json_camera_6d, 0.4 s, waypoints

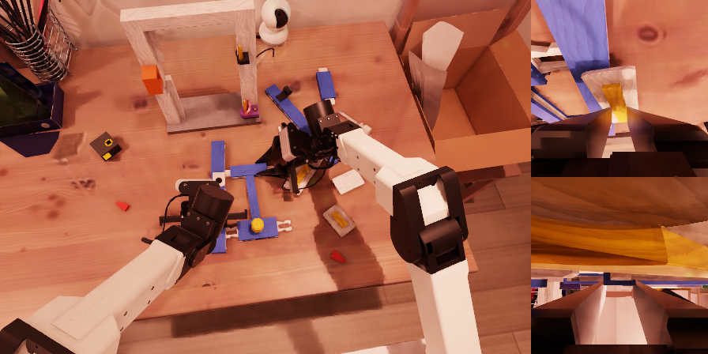R -10 -22 809, -85 29 44, 11 91 -40, 27. L -131 64 754, -10 -24 97, -99 3 -10, 17. Camera 752, 0 -40 -91
{"right": {"position": [-0.010, -0.022, 0.809], "rotation": [0.513, 0.293, 0.807, 0.108, 0.911, -0.399], "gripper": 0.027}, "left": {"position": [-0.131, 0.064, 0.754], "rotation": [0.010, 0.971, 0.241, -0.995, 0.034, -0.095], "gripper": 0.017}}

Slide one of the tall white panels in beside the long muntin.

{"right": {"position": [-0.022, -0.004, 0.809], "rotation": [0.511, 0.307, 0.803, 0.142, 0.891, -0.431], "gripper": 0.000}, "left": {"position": [-0.125, 0.058, 0.752], "rotation": [0.018, 0.964, 0.265, -0.997, 0.038, -0.071], "gripper": 0.015}}
